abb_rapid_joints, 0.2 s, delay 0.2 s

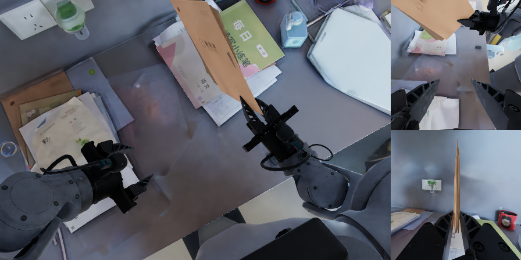R joints 35 51 -105 -120 5 -36 -27, 277 -181 182, 98 18 8, 17 -98 4, 8. L joints 26 -7 -5 -137 -49 35 -30, 253 84 199, 10 -60 -79, -99 -16 0, 66. Camera 133 17 837, 20 -11 -97, -47 -88 0
T_ROB_R: MoveAbsJ [35.2,51.4,-104.7,-120.2,5.4,-36.3,-27.1], vmax, fine, tool0;
T_ROB_R: g_MoveTo 7.9;
T_ROB_L: MoveAbsJ [25.6,-7.4,-5.0,-137.0,-48.7,35.4,-30.1], vmax, fine, tool0;
T_ROB_L: g_MoveTo 65.8;

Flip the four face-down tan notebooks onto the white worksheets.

T_ROB_R: MoveAbsJ [41.0,52.0,-109.8,-118.9,23.0,-40.9,-21.4], vmax, fine, tool0;
T_ROB_R: g_MoveTo 0.0;
T_ROB_L: g_MoveTo 66.6;
